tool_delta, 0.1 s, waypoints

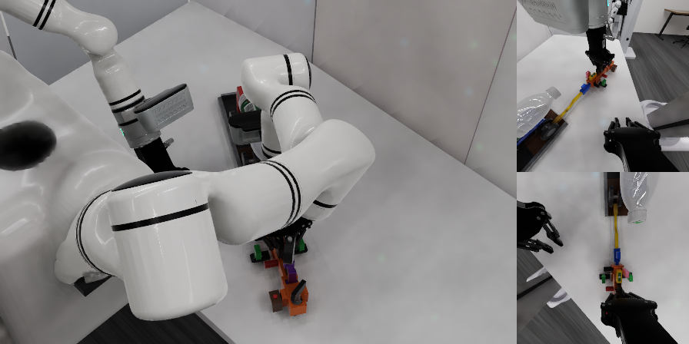R 40 952 666, 4 98 -17, 97 0 23, 8. L -133 964 752, 38 81 -45, -70 -7 -71, 16. Camera 1012, 0 75 66, 100 0 0

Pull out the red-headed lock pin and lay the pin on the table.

R503499501500501500492 L500500500501499499501
